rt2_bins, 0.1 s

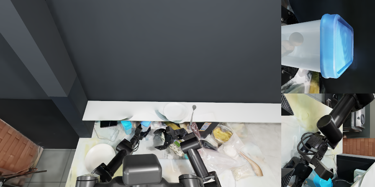R 372 -110 238, 0 83 -56, 100 1 1, 103. L 582 -78 78, 80 -50 -33, -53 -85 1, 66. Camera -53 10 1303, 65 -2 -76, 0 -100 3

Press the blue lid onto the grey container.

0 128 128 128 128 128 128 0 129 128 128 128 128 129 174
